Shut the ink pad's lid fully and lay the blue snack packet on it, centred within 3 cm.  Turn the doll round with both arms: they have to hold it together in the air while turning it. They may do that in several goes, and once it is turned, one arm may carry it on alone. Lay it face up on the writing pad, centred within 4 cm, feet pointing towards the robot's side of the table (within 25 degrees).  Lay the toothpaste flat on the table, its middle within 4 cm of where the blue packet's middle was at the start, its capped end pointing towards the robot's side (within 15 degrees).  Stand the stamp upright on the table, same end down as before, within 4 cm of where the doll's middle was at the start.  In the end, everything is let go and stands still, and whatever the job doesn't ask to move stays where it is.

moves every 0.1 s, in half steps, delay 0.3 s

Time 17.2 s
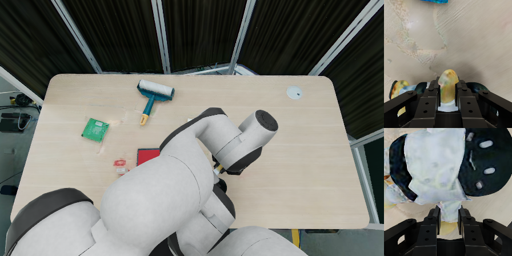C568 R505707267510599504562497422020e542560202 L526702290474595482574508433015e465580234

R511482467496494498490 L500480479
R510486469496494498490 L499484481
R510486469496494498490 L501484482
R511486472496494498490 L501484482
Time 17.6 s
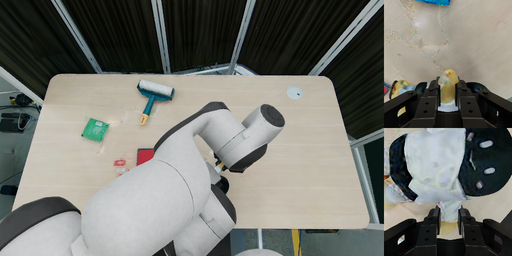C568 R505700268511599506562498422020e544558193 L527695290475596484574508433015e463576231

R511486472496494498490 L500484484
R511486472496494498490 L500482484
R511484472496494498490 L500482484
R511484472496494498490 L502482485
R511484472496494498490 L502482485
R511484472497494496490 L502482485
R511484472497496496490 L502482485
R511484472497496496490 L502482485
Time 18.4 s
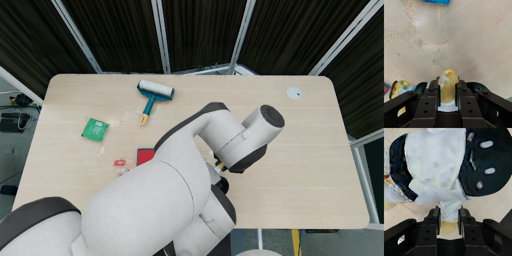C568 R505700267511599505563498422020e544558193 L527695290475595484574508433015e463576231

R504484472497488496490 L490482490496490500490
R498484474497480496490 L477482496496482500490
R488484475499466497490 L454482504497470501490
R480484478498456499490 L436482513500460500490
R472486480498448499490 L417482518500450500490
R467486482501442498490 L406484521502444501490
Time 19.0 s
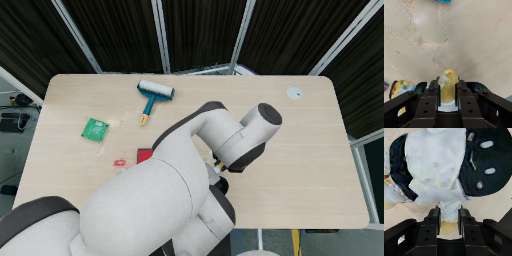C568 R505700267511599505566497425020e544558193 L525695290476595481576507436015e462576231

R468488484501440498490 L400484520503442499490
R468490487499440497490 L399486517504442500490
R470492488499440497490 L398488515504442500490
R472494489499438497490 L396490511504442500490
